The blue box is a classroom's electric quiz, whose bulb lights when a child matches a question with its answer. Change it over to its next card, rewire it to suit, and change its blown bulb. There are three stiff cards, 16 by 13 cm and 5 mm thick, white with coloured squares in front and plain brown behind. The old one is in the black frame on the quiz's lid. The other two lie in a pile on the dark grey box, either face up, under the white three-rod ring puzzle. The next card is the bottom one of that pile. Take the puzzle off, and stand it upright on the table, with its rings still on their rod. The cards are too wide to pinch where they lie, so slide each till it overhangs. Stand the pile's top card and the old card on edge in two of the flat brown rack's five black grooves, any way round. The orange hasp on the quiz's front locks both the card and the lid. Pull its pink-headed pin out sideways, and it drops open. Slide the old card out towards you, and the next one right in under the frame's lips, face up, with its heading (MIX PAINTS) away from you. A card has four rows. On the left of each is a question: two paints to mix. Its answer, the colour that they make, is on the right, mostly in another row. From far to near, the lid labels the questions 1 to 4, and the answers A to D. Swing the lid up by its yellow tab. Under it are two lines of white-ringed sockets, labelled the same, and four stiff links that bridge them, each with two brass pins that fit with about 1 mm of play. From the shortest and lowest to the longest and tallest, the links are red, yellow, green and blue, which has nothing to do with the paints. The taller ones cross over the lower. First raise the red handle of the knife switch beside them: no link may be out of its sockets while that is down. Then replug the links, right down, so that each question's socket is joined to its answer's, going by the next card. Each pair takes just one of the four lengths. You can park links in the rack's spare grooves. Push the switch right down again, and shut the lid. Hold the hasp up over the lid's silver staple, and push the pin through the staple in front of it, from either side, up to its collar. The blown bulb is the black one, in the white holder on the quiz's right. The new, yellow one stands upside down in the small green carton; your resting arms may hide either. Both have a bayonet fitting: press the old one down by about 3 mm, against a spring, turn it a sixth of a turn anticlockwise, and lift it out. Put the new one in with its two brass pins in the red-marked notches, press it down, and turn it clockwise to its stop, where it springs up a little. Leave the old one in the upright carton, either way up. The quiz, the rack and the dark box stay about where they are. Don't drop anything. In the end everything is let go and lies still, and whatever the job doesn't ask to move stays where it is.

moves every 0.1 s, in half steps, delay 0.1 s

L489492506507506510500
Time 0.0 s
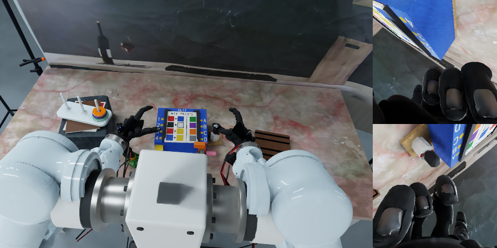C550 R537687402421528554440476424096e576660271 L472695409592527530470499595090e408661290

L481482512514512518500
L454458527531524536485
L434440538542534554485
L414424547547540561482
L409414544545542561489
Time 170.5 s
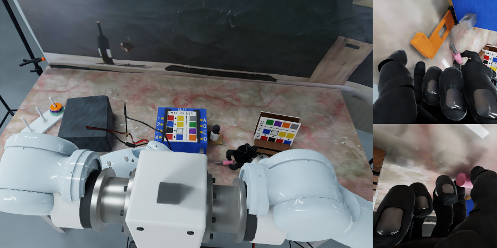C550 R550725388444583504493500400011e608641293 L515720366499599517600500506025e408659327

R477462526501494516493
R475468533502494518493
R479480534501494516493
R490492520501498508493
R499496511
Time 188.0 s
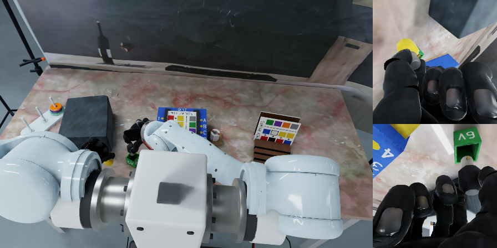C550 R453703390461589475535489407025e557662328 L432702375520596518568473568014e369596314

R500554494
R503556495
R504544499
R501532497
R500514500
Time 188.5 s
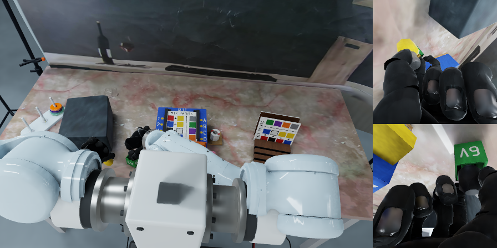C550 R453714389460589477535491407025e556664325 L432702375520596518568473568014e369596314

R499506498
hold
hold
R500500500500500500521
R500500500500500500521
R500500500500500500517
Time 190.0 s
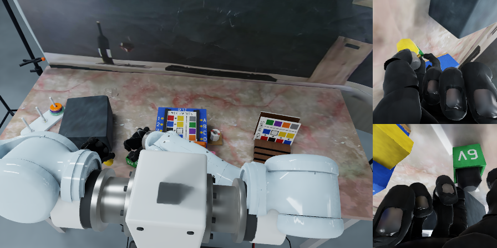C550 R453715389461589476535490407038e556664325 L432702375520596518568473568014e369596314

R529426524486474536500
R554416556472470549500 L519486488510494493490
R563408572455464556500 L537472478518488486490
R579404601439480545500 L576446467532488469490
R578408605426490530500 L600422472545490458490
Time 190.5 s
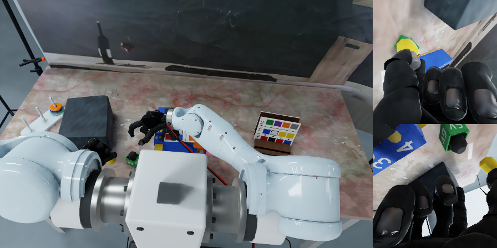C550 R462693395443556440563484424038e563657335 L437697374526592531562460568014e369599312

R561416585419500522500 L606412504551494444490
R556434570414510513500 L597408540553498435490
R543456536410514508500 L578416578554488432490
R535466516409514506500 L568422594553478430490
R521486481409510506500 L548444577540478447490e607666453
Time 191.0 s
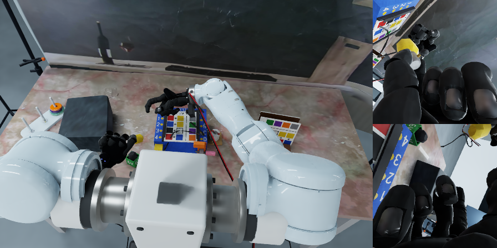C550 R475675409435490424567446450038e553644351 L461675380560545566523411540014e375628300

R512498460411508505500 L532464555527480466490e597616469
R506510454434504503500 L509484529513486483490
R504512461456502501500 L502496512504494494490
R502502480480500502500 L497498505
R504500492494500502500
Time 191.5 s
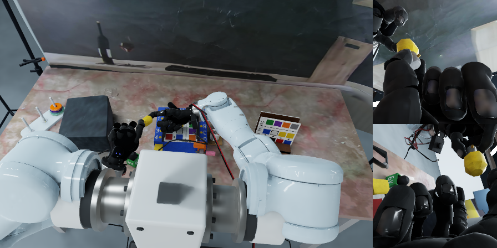C550 R477675402433450446567427484038e554651345 L467669389559520578499403526014e391650294

R503496503
R503496501
R503498501
R503498503
R503500503
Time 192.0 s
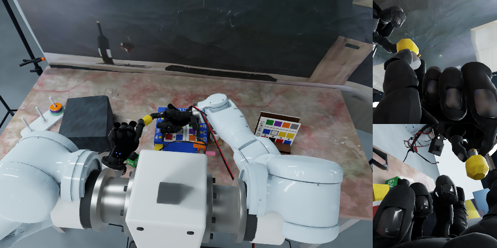C550 R477675400433448447568428486039e554652344 L467669389559520578499403526014e391650294

R503498503
R503498503
R503498503
R503498503
R503496503
R503496503
R503498501
hold
R492490494504500499500
R481482485506502500500
R474478479
R476480476
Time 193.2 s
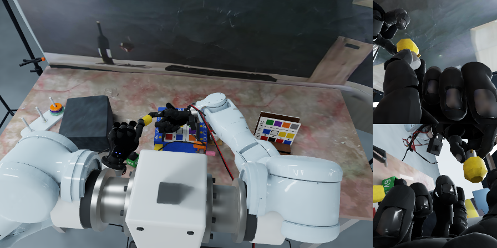C550 R474673399433449447567428484039e555653342 L467669390559520578499403526014e391650294

R482484483
R487488487
R496496493
hold
hold
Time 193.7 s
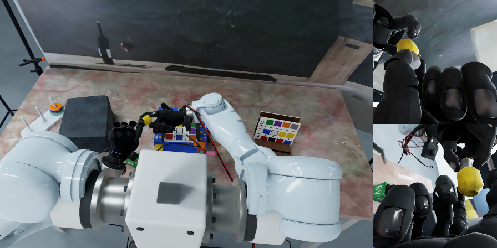C550 R471670396433449446568428484039e556656339 L467669390559520578499403526014e391650294

hold
hold
R500500500499500498460
R500500500499500498460
R500500500500500500478
R500500500500500500478
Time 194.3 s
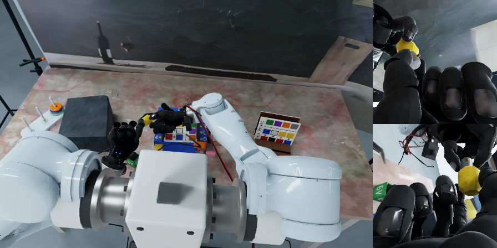C550 R471670396432449447567428484026e556656338 L467669389559520578499403526014e391650294

R500500500500500500478
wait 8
L500500500500500500520
L500500500500500500520
L500500500500500500514
hold
hold
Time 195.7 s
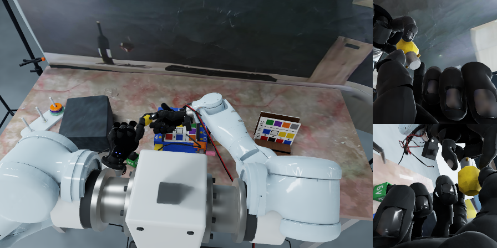C550 R471670396432449447567428484026e556656338 L467669390559520578499403526028e391650294

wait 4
L488496483
L477492468
L472494459
L470492459e490476455
R520498502512494498490 L481496475e502490460
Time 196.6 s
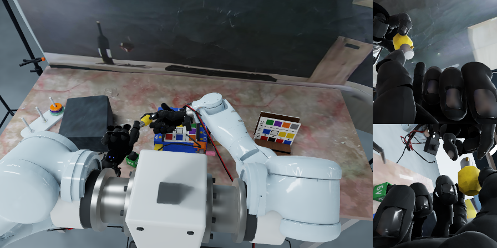C550 R471670396432449447567428484026e557656339 L463667384559520578499403525028e388646291

R538496507523490495490 L493500490
R579492525542488488490
R609490532556486484490
R625496542560490478490 Le513508481
R625498544560494478490e584456513 Le516508478
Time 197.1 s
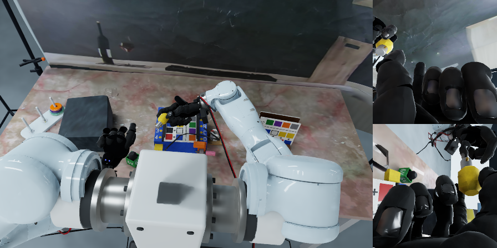C550 R488671399435476428563430467026e565650343 L461667382559520578499403525028e388645286

R624506544562498476490e586460500
R621520543562502470490
R613532539562502470490
R610540540563502467490
R598560538566502464490 Le512506486
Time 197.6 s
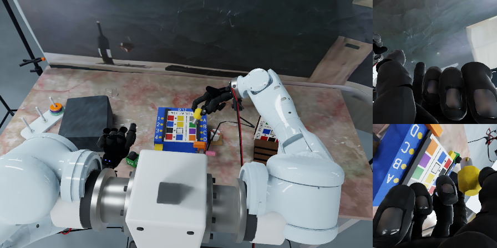C550 R519677411437534430546444431026e584643340 L461667382559520579499403525028e390646284

R588572537569500461490 Le514506485
R561590527567496461490
R540600521566494462490
R514584506546492473490
R502558499528494483490
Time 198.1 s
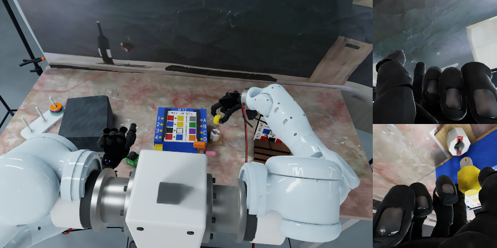C550 R538698420459585468533481408026e594645328 L461667382559520579499403526028e392647282

R498526501513498494490
R499508496
hold
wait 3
R497498497499502498490
R497498490497504497490
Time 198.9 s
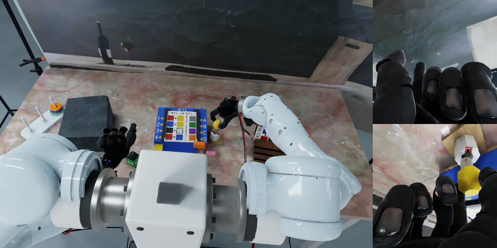C550 R538704420464590475534487407026e594647325 L461667382559520579499403526028e392647282

R498500492
hold
R501506502
R501512502
R500518500
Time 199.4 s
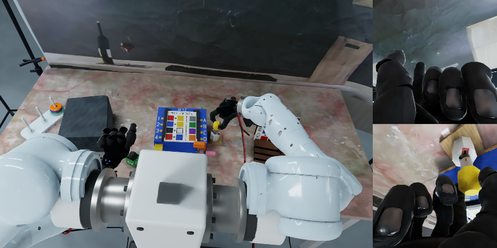C550 R538704419465590474532486406026e594647324 L461667382559520579499403526028e392647282

R497520499
R496520499
R496518501
R498518501
R501516502497502499490
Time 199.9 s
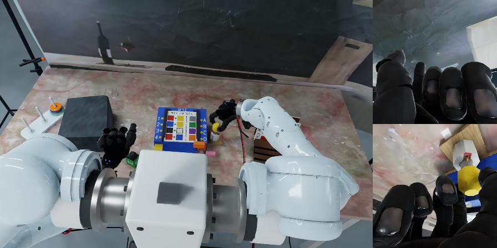C550 R538708420464590474532486406026e593648325 L461667382559520579499403526028e392647282

R500510500
R500504500
hold
hold
R500508500
R499514498
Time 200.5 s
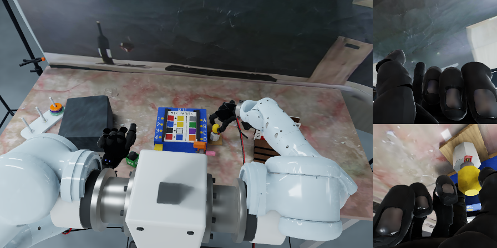C550 R538709420464590474531485406026e593648325 L461667382559520579499403526028e392647282

R501516497
R503518495
R503514495500516500490
R501510496500530500490
R502506493499550498490
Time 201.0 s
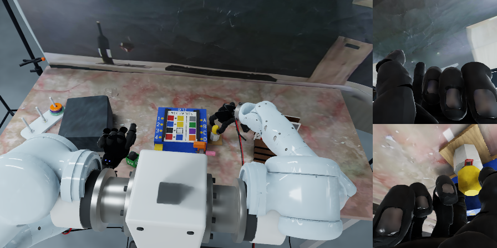C550 R537711420462590477525486404025e592650323 L461667382559520579499403526028e392647282

R504506492497566499490
R501506491498572501490
R501506491498572501490
R501506491498572501490
R499506492498570501490
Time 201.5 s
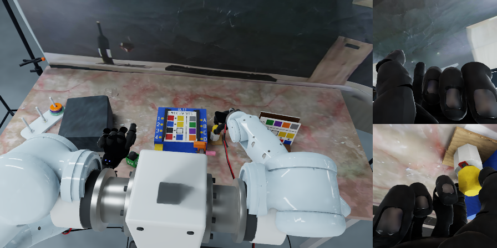C550 R538711420456590503466486407025e587657314 L461667382559520579499403526028e392647282

R499508492498556501490
R498508492498540501490
R498508494498520501490
R498508494498506501490e481510493
R497500499e483510493
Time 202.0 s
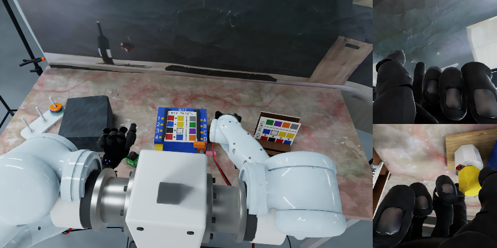C550 R538711420460590519434486426025e579662313 L461667382559520579499403526028e392647282

R496494501
R496494501
R497496499
R497498499
hold
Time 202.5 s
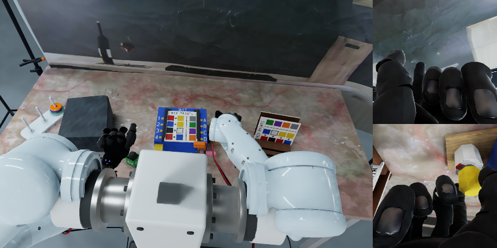C550 R538711420460590518434486427025e576663313 L461667382559520579499403526028e392647282

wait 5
R498500501500504500490
R498500501500508500490
R498500501500510500490
R499500503500508500490e466516492
Re468514491
hold
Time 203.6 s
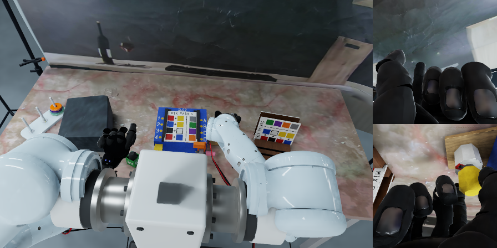C550 R538711419462590520430486430025e573664312 L461667382559520579499403526028e392647282

hold
hold
R498500501500502500521
R498500501500500500521
R498500501500500500517
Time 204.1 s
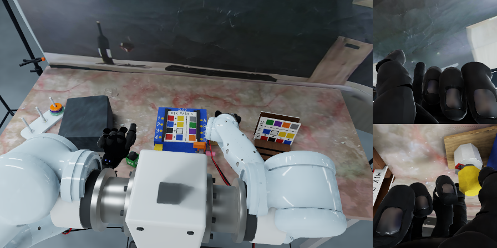C550 R538711420462590520429485431025e572665311 L461667382559520579499403526028e392647282

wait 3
R504500501
hold
hold
R511478496
R522456491
R526438464
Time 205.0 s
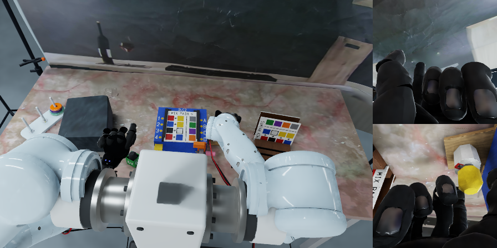C550 R539709419461590520429485431039e573665310 L461667382559520579499403526028e392647282

R528434438e523502440
R517454402e512506406
R508474380
R504488394
R501490420e492496416
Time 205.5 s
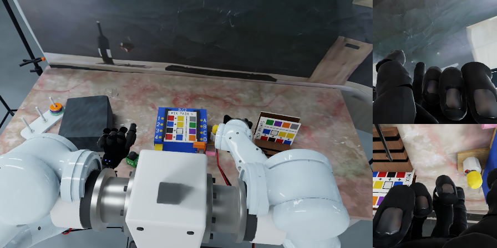C550 R543697402462590521429486431039e579664296 L461667382559520579499403526028e392647282

R502494460e479504448
R500502481
R503502497
hold
hold
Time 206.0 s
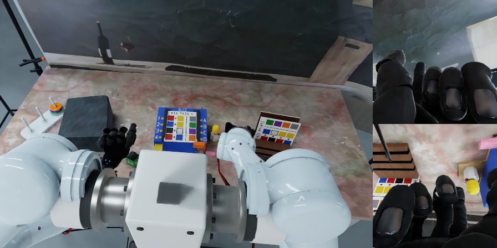C550 R543696392461590521429485431039e578664286 L461667382559520579499403526028e392647282

hold
hold
hold
hold
hold
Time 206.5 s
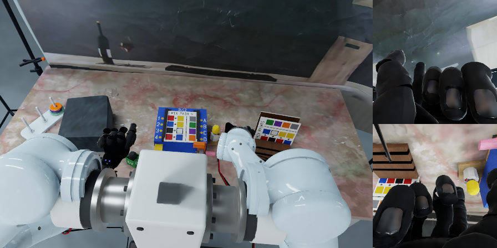C550 R543696392461590520429485431039e578664286 L461667382559520579499403526028e392647282

hold
hold
hold
hold
hold
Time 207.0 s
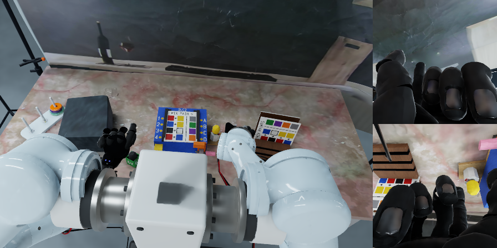C550 R543696392461590520429485431039e578664286 L461667382559520579499403526028e392647282

done
